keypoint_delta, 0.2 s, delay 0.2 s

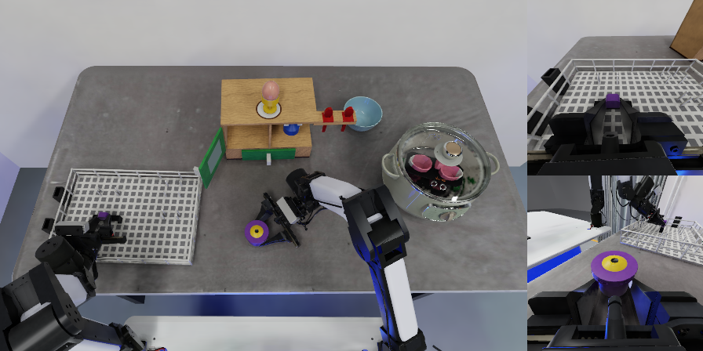R -9 897 283, -81 34 -48, -51 -1 86, 50. L -417 874 321, 1 45 89, 100 1 -1, 24. Camera 915, 1 89 46, 100 -1 0

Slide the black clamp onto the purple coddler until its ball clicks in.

R500500500478499536521499464 L503438501478499500525499500
